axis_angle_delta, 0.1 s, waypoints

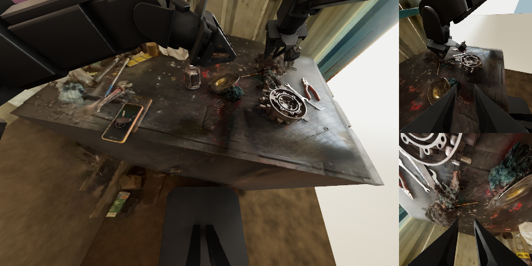R 666 -230 142, 32 -7 -95, 4 100 -6, 29. L 513 -42 221, 15 -89 -42, -99 -13 -8, 33. Base. Camera 219 26 352, 50 0 -86, 0 -100 0

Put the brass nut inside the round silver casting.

right position: -0.1 -0.2 -1.2; rotation: -0.43 0.17 0.89 8.1; gripper: 3.0
left position: 0.0 -0.1 0.1; rotation: -0.22 0.89 -0.40 0.2; gripper: 3.4
base: 0.0 0.0 0.0
